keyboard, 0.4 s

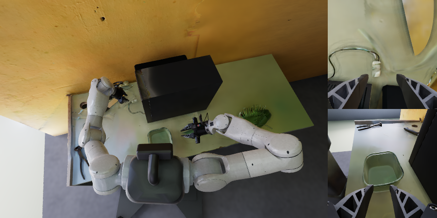R 97 1028 283, -81 58 -4, -6 -1 100, 28. L -279 1128 575, 39 91 16, -38 0 93, 45. Camera 1197, -2 92 39, 100 2 0

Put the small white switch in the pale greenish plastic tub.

R> d3 r2 w1 L> x1
